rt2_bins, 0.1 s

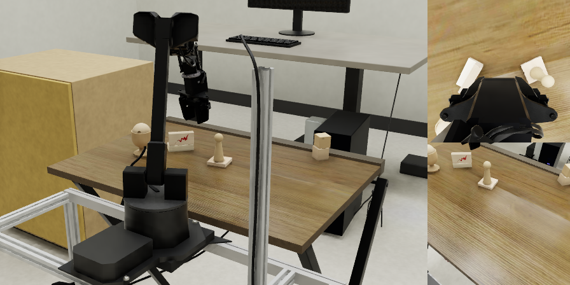R 356 171 97, 10 -6 -99, -26 -97 4, 38. Camera -605 -507 449, 79 52 -33, 55 -84 0

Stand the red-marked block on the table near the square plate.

0 129 133 126 130 131 113 71
